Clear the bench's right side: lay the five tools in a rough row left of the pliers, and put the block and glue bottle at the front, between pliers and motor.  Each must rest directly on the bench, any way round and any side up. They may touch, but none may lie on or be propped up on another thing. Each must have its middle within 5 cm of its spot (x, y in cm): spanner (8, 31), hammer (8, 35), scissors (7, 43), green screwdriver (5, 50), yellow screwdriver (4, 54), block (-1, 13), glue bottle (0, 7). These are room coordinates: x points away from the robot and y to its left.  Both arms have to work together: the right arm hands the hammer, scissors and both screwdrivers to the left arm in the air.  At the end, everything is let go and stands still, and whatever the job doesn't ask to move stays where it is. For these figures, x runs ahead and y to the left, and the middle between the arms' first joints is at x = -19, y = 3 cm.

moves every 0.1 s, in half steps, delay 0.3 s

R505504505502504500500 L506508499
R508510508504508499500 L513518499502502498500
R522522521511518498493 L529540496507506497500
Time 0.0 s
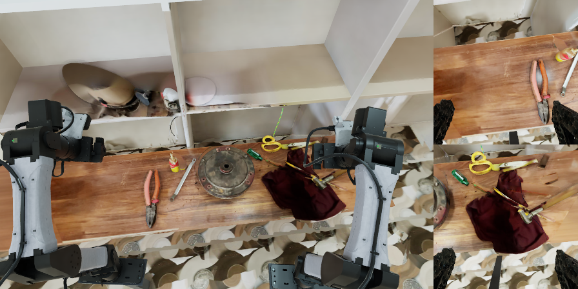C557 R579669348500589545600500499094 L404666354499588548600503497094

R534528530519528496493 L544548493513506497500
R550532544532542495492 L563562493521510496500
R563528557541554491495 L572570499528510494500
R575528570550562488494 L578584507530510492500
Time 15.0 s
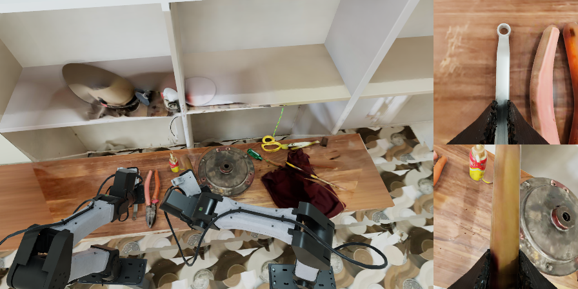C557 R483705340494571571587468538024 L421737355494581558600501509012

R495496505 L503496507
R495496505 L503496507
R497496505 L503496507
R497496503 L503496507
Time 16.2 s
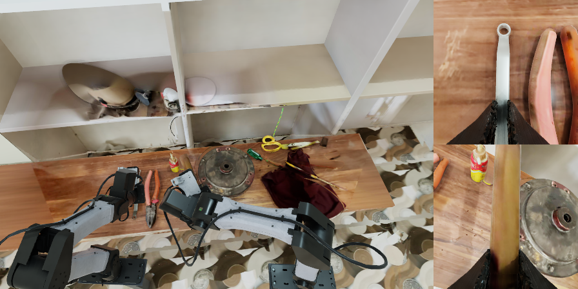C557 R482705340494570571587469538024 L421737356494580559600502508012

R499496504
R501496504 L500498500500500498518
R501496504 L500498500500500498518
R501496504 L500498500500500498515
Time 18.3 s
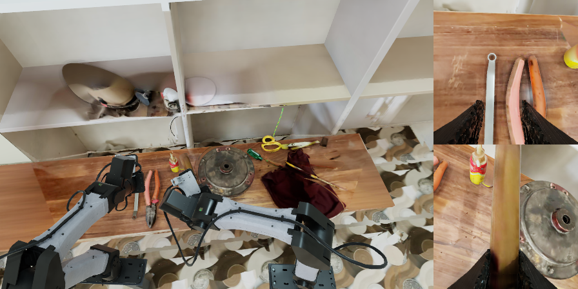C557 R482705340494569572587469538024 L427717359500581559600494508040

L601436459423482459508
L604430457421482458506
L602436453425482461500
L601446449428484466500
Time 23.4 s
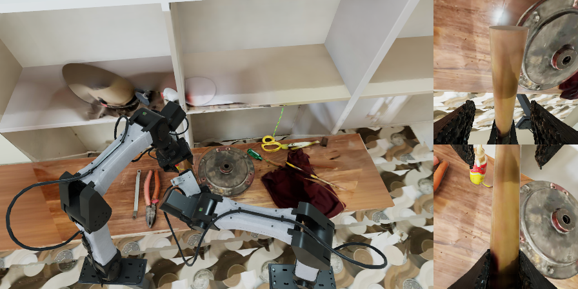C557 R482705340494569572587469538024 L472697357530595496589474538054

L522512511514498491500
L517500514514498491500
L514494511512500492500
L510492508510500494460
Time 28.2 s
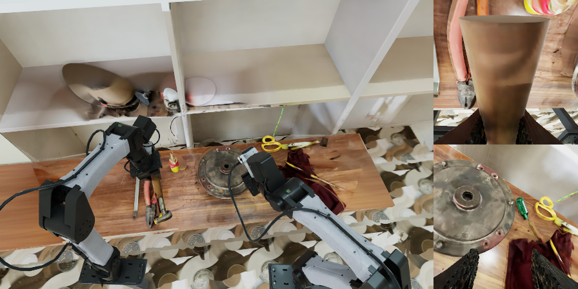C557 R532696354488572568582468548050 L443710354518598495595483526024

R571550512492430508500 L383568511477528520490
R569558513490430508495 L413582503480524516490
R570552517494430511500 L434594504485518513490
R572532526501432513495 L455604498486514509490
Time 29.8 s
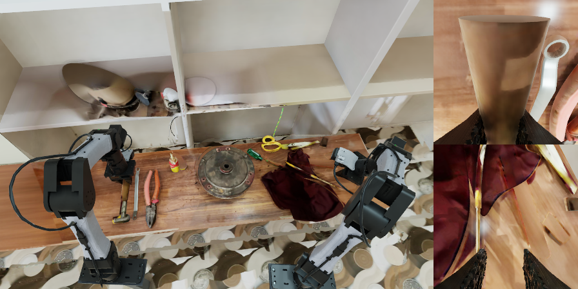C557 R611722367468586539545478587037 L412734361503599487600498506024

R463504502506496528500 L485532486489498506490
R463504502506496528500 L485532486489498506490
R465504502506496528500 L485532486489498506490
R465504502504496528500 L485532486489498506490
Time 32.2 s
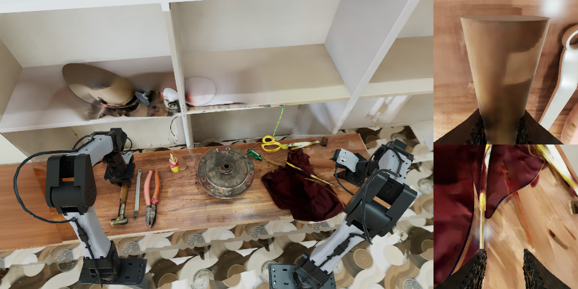C557 R610723366462584539545480587037 L411739360501598482600500506024

R483496504504500511500
R485496505504500511500
R485496505504500511500
R485496505504500511500
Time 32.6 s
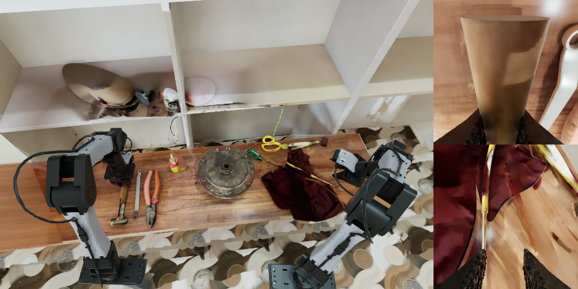C557 R609723366460584538545481587037 L411739360501598482600500506024

R485496505504500511500
R485496505504500511500
R485496503504500509500
R489498502503500507500
R492500498
R494502499
R495502497
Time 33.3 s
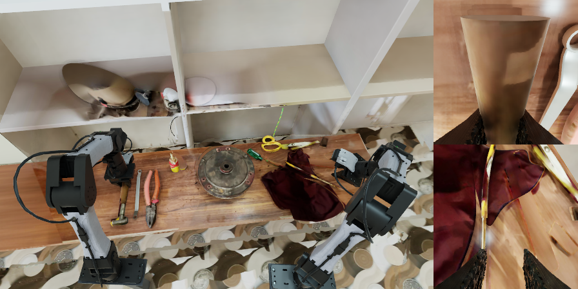C557 R608723366458582540545481587037 L411739360501598482600500506024

R495502497
R495502497
R493512494497500505500 L502498500500498500518
R493520492494500507500 L502498500500498500518
R490542490488500510500 L502498500500498500516
R489560485482500515500 L504498501
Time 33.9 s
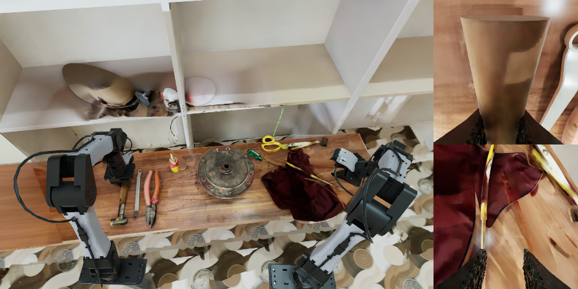C557 R608722367457581540545481587037 L410739360501598482600500506024

R485572482480500516500 L504492501
R484576480480500518500 L504486501
R483564482482500515500 L504486501
R485556482485500513500 L504486501
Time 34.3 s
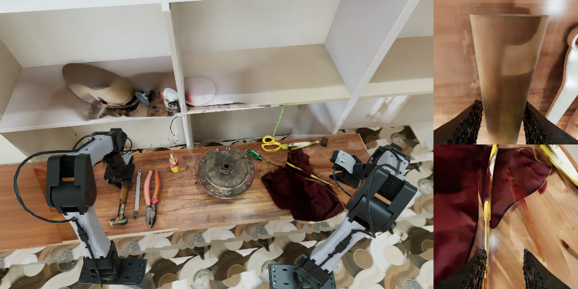C557 R607728366453581536546487588037 L410739360500598482600501506041

R487540485488500510500 L504488499
R488530487490500508500 L504488499
R492518490493500505500 L504490501
R492510490 L504490501
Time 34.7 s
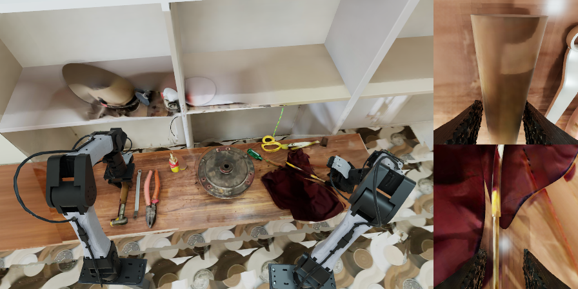C557 R606738364447580529547498588037 L410738360500598482600501506041

R494508490495500503463 L504490501
R494510490495500503463 L504490501
R493510492495500503485 L504490501
R494510490496500501494 L504490501
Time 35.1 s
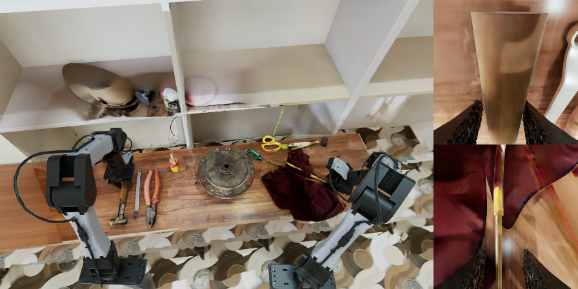C557 R605740364446579528547501588025 L410738359500598481600501506041

R496510491496500501494 L503490503
R496510491496500501494 L503492503
R499502496498500498494 L503494503
R502492500501500496494 L503494503
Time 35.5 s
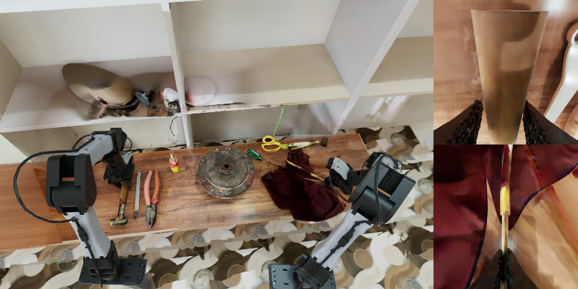C557 R605740364446579528547501588006 L410738359500598481600501506041

R502494498 L503494503
R502494498 L502494502
R502494498 L502494502
R502494498 L502496502
R500494498 L503496503
R500494498 L502496502
R500494498 L502496502
R502494498 L503496503
R502494498 L502496502
R500494498 L502496502
R500494498 L502496502
R502494498 L503496503
R502494498 L503496503
R502484500 L502490500
R504474501 L502484500
R502446498 L503470497
R503420495 L505454497
R492388490503502497494 L508436493
R479368483503504497494 L510424490
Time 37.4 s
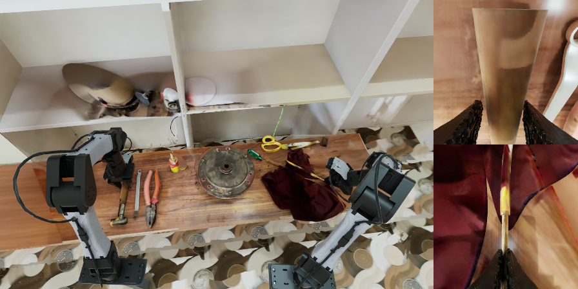C557 R605739364445579528547501588006 L410737359500598480600501506041

R447372472502510498494 L521422488503496497500
R421382470504516501494 L530424484499494494500
R386406471505524503494 L551434484500492490505
R359426481507526508494 L565440486499490485500
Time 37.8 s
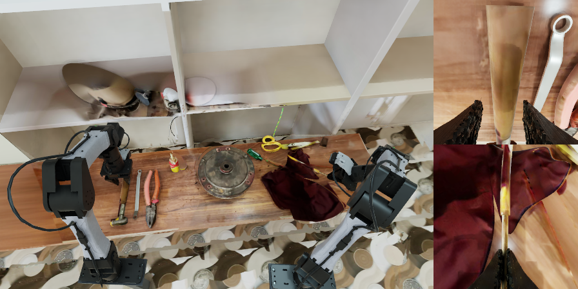C557 R604726363447579530548498588006 L410729359500598482600502507041

R353438496511530506494 L576444488500486482500
R364440513516536503494 L581444493502484480500
R371438519520540502494 L583446494503482478500
R376438522520544500494 L585446494503480476500
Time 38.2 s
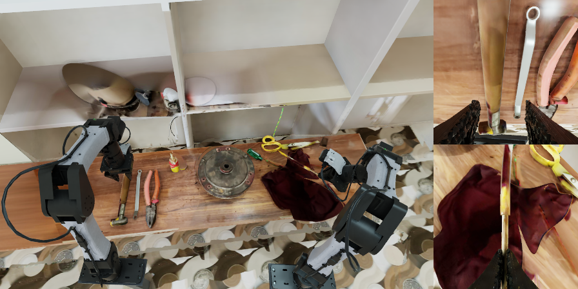C557 R586712356451580535555497584006 L415720359502599483600499510045

R380442523520546500494 L587446495503480476500
R385446528520550500494 L587444497503480476500
R387454530522554501494 L587444497503480476506
R390458535524558501494 L587444497503480476506
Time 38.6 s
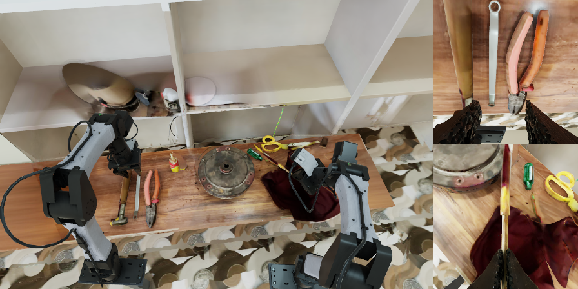C557 R560704352454577544563494577006 L426713359511598485598492516045

R389460539528562502494 L587444497503480476505
R390458543532564503494 L587442497503480476500
R389456547536566504494 L586442498503480476500
R386456551536566506494 L586442498503480476500
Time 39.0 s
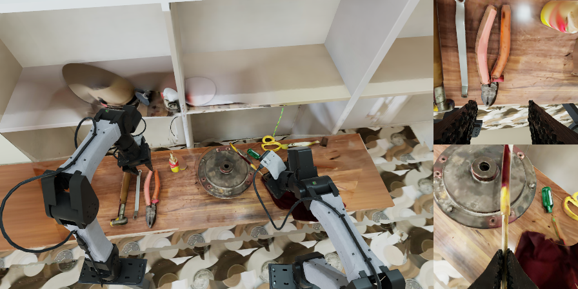C557 R536702349461578550571490570006 L437706359519597488596484524051

R378440553541566511494 L586442498503480476500
R370422553546564516494 L586442498504482474500
R374426544543558518494 L582450500505484477500
R382440533540554515494 L578458499506486481500
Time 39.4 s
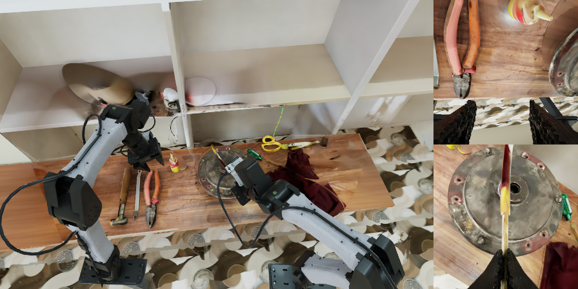C557 R514705347477579557580482558006 L448699360527596491592476531052

R409466513529542506494 L571474501507488485500
R429488497520532500494 L568484507511492488500
R459510481510518492494 L563498514514494493500
R473524472505508489494 L556510514515498497500
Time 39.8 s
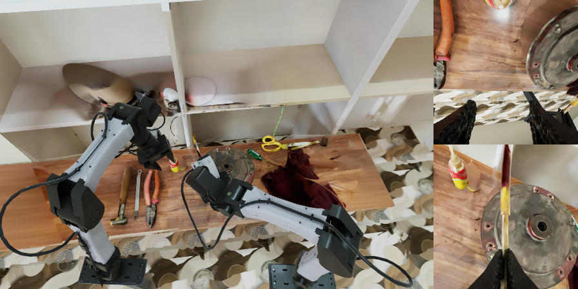C557 R491701349487571569589477540006 L458694358533594492588472538052

R486526472501502488494 L548518517516500501500
R485524474501500488494 L537526518516500503500
R485514484504500493494 L527526518514498503500
R482508490505498497494 L520524519512498503500
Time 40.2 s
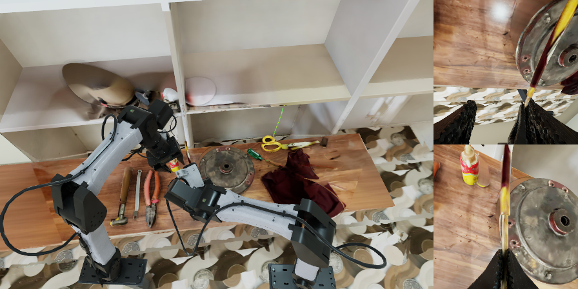C557 R484707344495573568589472536006 L466694356533594494588471539052

R482496498508500502494 L518516520510500500500
R481490502509500504494 L517512518509500498500
R483490504509502504494 L515512516509500498500
R483490504509502504494 L515510516509500498500
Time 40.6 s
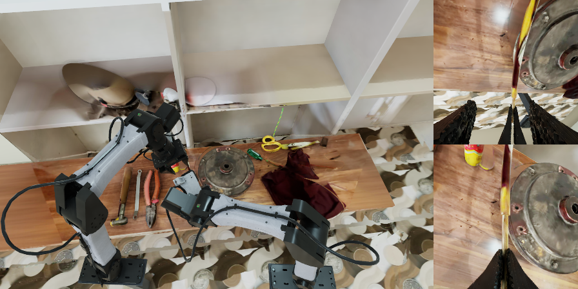C557 R485711340498576565586468539006 L469696356531595496588473538052

R485490505509502504494 L515510516507500497500
R485490505509502504494 L515510514507502497500
R483490504509502504494 L515510514507502497500
R483490504509502504494 L515510514507502497500
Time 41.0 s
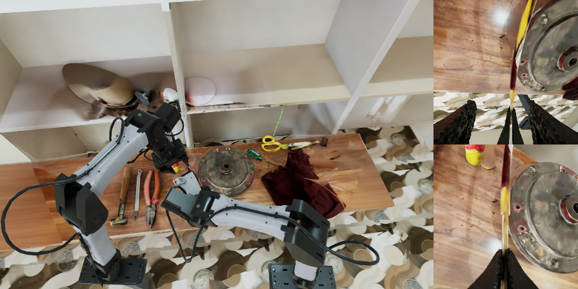C557 R484711340498576565586468540006 L469696357531595497588473538052

R484488507510502502494 L515510514507502497500
R484488507510502502494 L515510514507502497500
R482488506509502504494 L515510514507502497500
R480488506511502505494 L512510513507502497500
R480488508511502505494 L508510510
R480488508511502505494 L505508507
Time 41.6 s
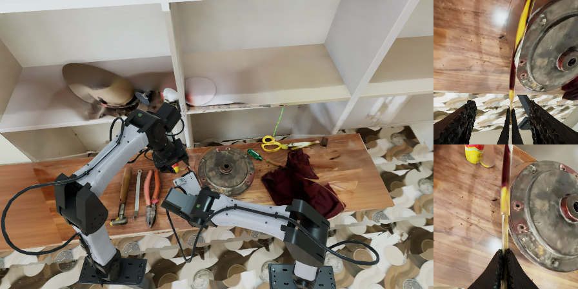C557 R485711339499576565586468540006 L469696357531595498588472538052

R482486508511502505494 L503504505
R480486508511502505494 L502504502
R480486508511502505494 L502506502
R480486508511502505494 L502506502
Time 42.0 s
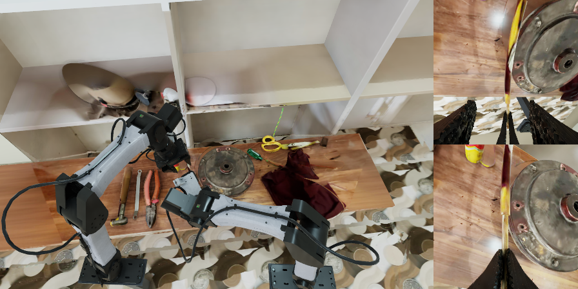C557 R485712339499576565586468540006 L470697358532595499588471537052

R480486508511502505494 L502504502
R480486508511502505494 L500504502
R484486509511502505494 L500504500
R490484510511502505494 L502504500
R494486511509502504494 L502504502
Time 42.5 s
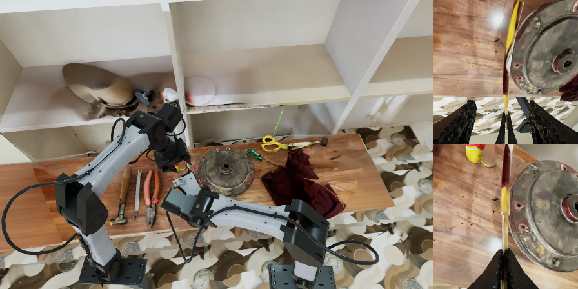C557 R484712339499576565586468540006 L470697358532595500588470537052

R494488511507502506494 L502504500
R494488511507502506494 L500504502
R494488511507502506494 L500504502
R494488509507502506494 L500504502
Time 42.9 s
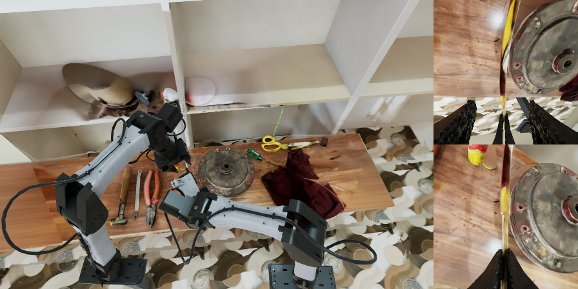C557 R483711339499575566586467540006 L470697358532595500588470537052

R494490509507502506494 L502504500
R494490509507502504494 L500504502
R494490509507502504494 L500504500
R494490509507502504494 L500504500
R494490509505502503494 L500504500
R494490509505502503494
R494490507505502505494
R496492507505502503494
R496494507
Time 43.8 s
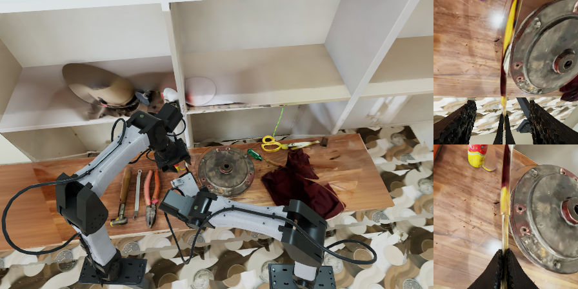C557 R483711339498575566586467539006 L470697358532595500588471537052

R497494505
R497494505
R497494505
R497494505
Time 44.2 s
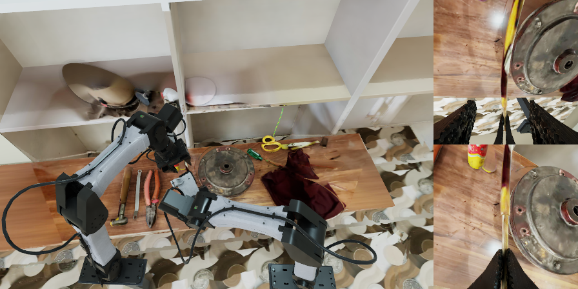C557 R483711340498574567586467539006 L470698358532595499588471537052

R497494505 L504508499
R497496503 L507514497
R497496503 L516532493
L522542493498498498500
L526548493
L529546498
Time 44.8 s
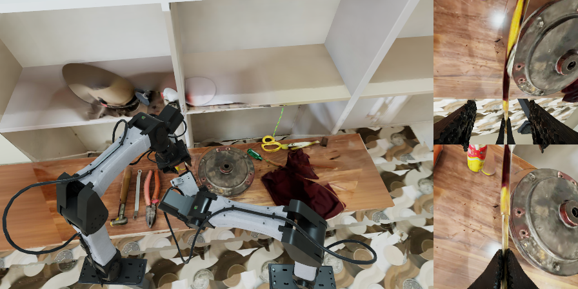C557 R483710340498573568587467538006 L471700358531595499589471536052

L526534504505496495500
L521522505505496495500
L514508509505496497500
L508500510
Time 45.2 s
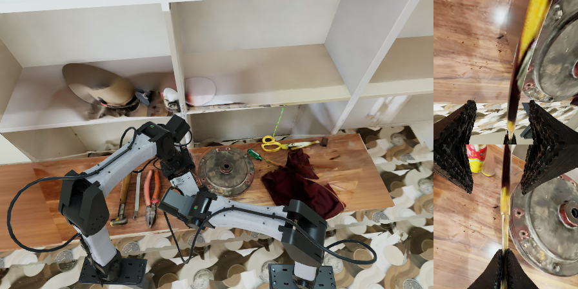C557 R482710340498573568587467538006 L474709355530595496589473537052

L505496507502498498460
L503498505502498498460
L502498502500498498467
L500498502500498500487
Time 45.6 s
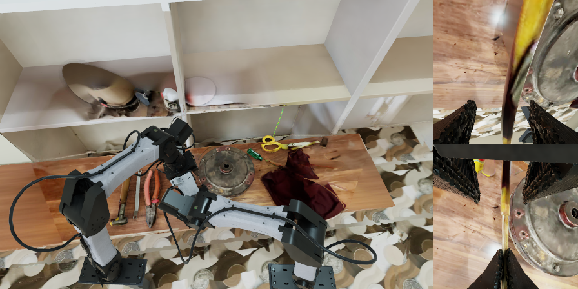C557 R482710340498573568587467538006 L476711355532595498588471537043

L496498499498498502494
L496500499498498502494
L496498499498498502494
L496498499
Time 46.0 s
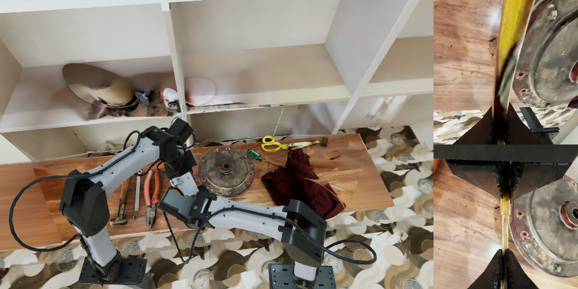C557 R482710340497573568587468538006 L476711356533595499588470536007

L496498499
L496498499
L496500499
hold
R502500500500500500529
R502500500500500500529
R502500500500500500522
R500502498
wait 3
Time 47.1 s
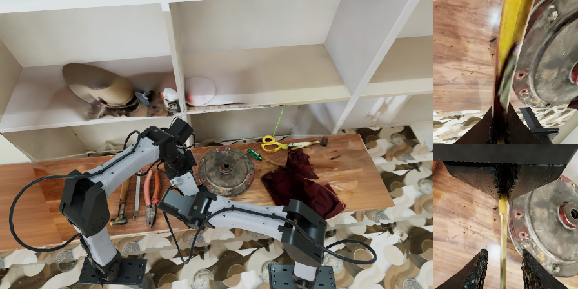C557 R482710341498573569587467537034 L476711356532595500588470537007

R500502498
R500496490
R502488482
R511474470498502502500 L500500502
R521458460 L499504506
R550446460501510504500 L490506500500504502494
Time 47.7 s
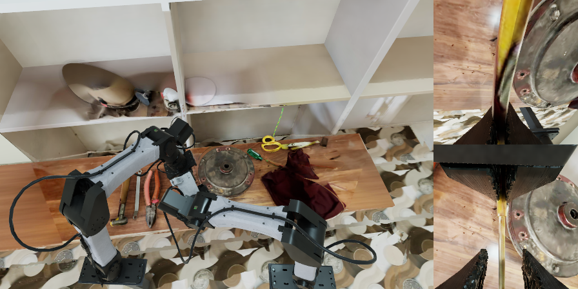C557 R482710340498572569587467537034 L476711356532595499588471537007

R578434464502516509500 L483504494499508506494
R614438484505524513500 L464494476495518513494
R646460499504530511500 L448484458491526521494
R667486514503534507500 L426466435490536528494
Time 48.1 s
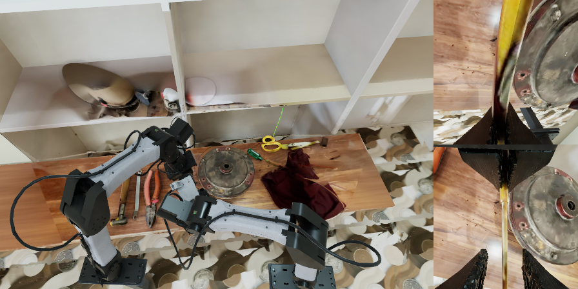C557 R484706336498573569588468536034 L476711356532595498588471537007

R672498528503538507500 L408452414486542534494
R669502533505538507505 L387448410486542534494
R660502535504538509505 L373442415489542530494
R643506550506536511509 L356456436493534523494
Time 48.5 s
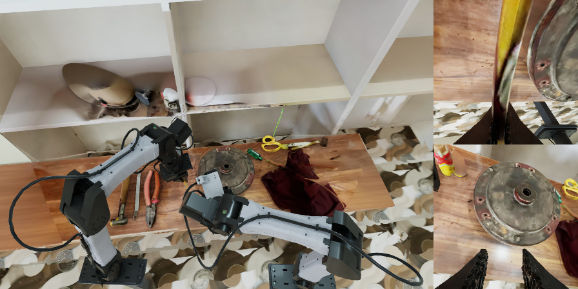C557 R503698336502570571594475522034 L470710351522597491594482529007

R626512562507534514506 L342476453492526519494
R601526582505528515510 L331502467491520514494
R579534595504524517507 L333516478492518510494
R561538612506520520510 L339520485495520505494
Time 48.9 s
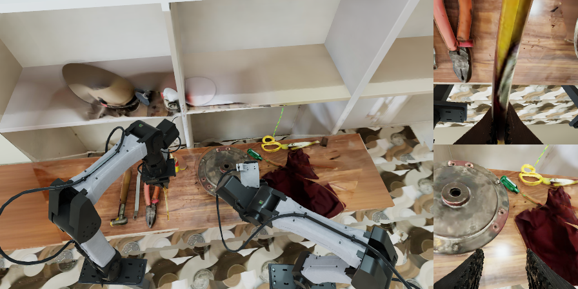C557 R529698344517568571598480497043 L453703343508599485599494516007

R551546624506518520507 L344520490497520503494
R545556631506518518510 L348520493500522502494
R544550635508518520507 L351520498502522502494
R542534642513520523510 L354524503502522500494
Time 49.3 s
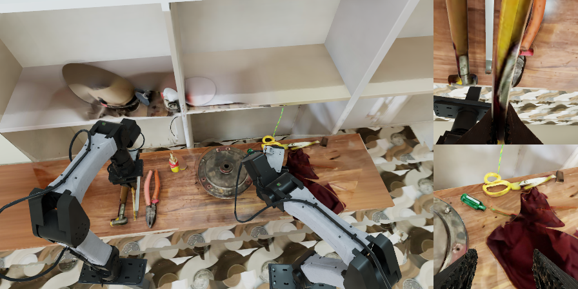C557 R547701360528567568596486474055 L427706343504598482599499517007

R543518651519522525507 L355530507502522500494
R546514645522522523505 L354534513500522500494
R548522635518524522500 L352530521502522500494
R556530610512524521500 L355528526505522503494
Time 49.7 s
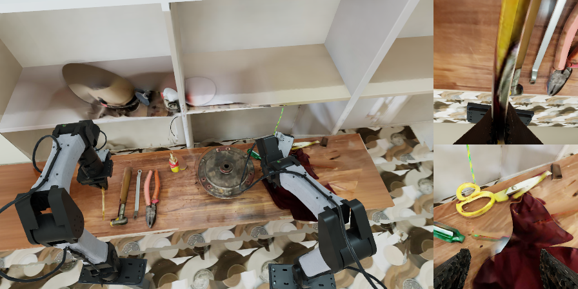C557 R558712379537570561590490458068 L402708344504598482598499517007

R560536591510522519500 L360532522505522503494
R557538558505518515500 L381548519503520503494
R553540538501516513500 L396560516502518502494
R540532523500510510500 L426576512502516502494
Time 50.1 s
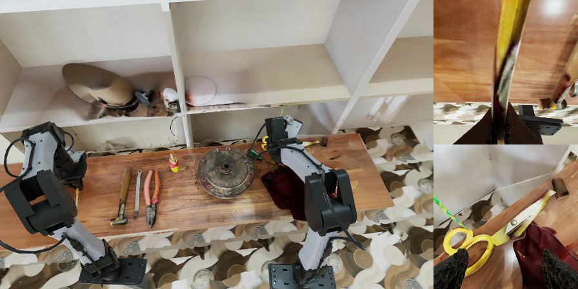C557 R569717398542569559582498443070 L378713346505598481599499516007

R531528515500506508500 L444584512503514503494
R516520510500502508500 L465582511505512503494
R506514511503498507500 L481586502502510500494
R499510512503498507500 L490574498502508500494
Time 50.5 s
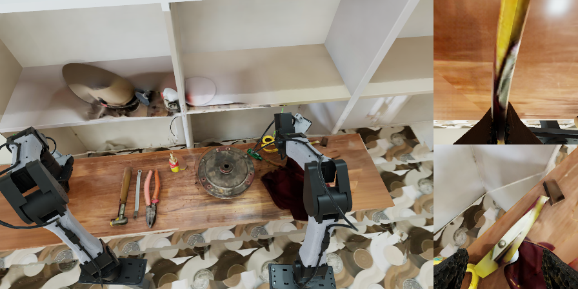C557 R578722403546571553576499435070 L363723348504598481599498512007

R497510512503496507500 L492560498502506500494
R497510512503496507500 L493542496
R497510512503496507500 L495532497
R497510512503496507500 L500524492
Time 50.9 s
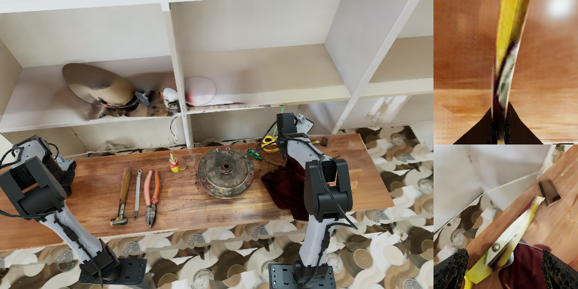C557 R580723403547571552575499434070 L360734349503598482600498510007

R497510512503496507500 L503520488
R498510510501498506500 L503518486496504499494
R499506506 L503516486494504499494
R499502504 L503516486495504497494
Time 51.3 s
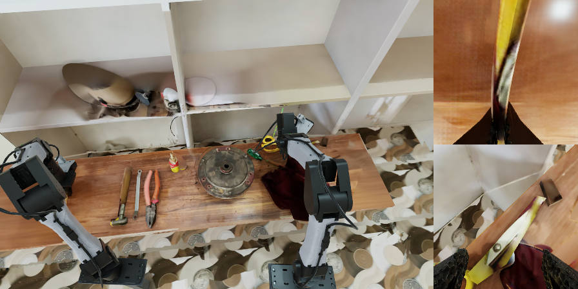C557 R579723403546571553575500434070 L359737351502599484600500509007

R499498504 L505516487495504497494
R499496504 L505514487497504497494
R499496504 L505512487
R501496504 L505512487
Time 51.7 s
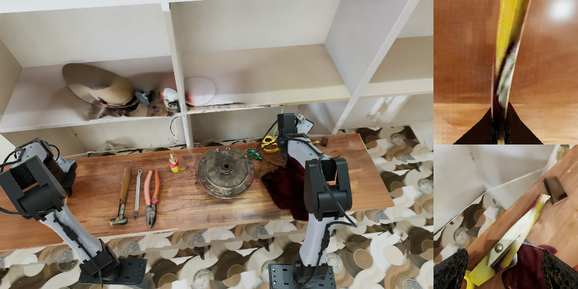C557 R579725404545572553576501435070 L359737351502599484600500509007

R502496502 L505512487
R500498502 L505512487
L505512487
L505512487
L503508488
L499504494
hold
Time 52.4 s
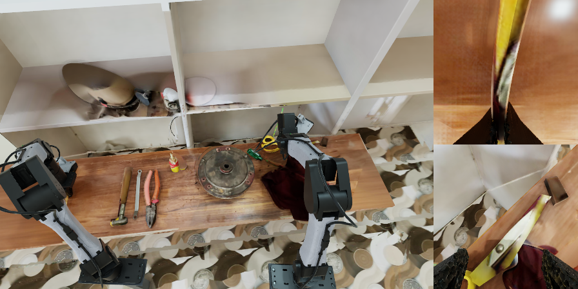C557 R579725404544572553576501435070 L359738350502599483600499509007

hold
hold
hold
hold
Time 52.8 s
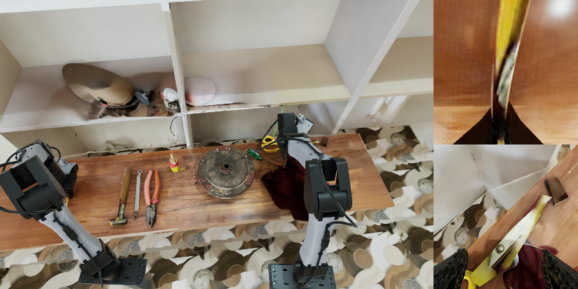C557 R579724404544572554576502435070 L359739349503598483600499508007

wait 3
R502508500 L500498500500500500518
R503518503 L500498500500500500518
R507536506 L500498500500500500514
R510550510
R513562515 L502492500
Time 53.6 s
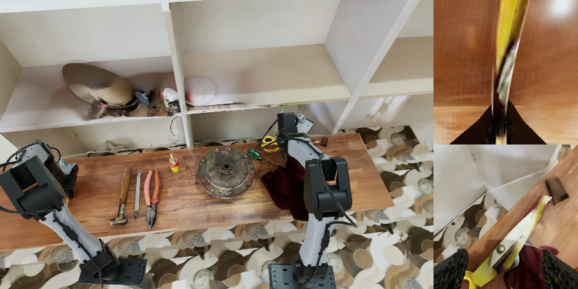C557 R579725404544572553576502435070 L359739349503598482600499508016

R513570513500500498500 L502488500
R512564511 L500488500
R511554506 L500488500
R507538504 L500488500
